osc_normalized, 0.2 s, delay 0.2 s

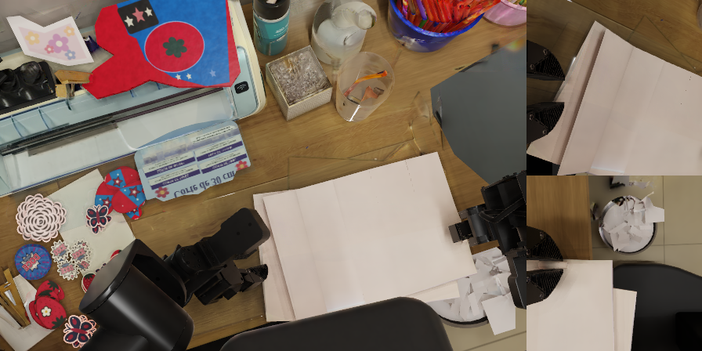R 152 -321 25, 0 6 -100, 4 100 6, 9. L 211 20 49, -1 -47 -88, -96 -24 14, 25. Camera 150 23 1172, 16 -5 -98, -31 -95 0

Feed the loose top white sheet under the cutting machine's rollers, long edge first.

[0.048, 0.003, -0.001, 0.000, 0.000, 0.000, 1.00, 0.012, 0.009, 0.014, 0.069, 0.067, 0.194, 0.53]
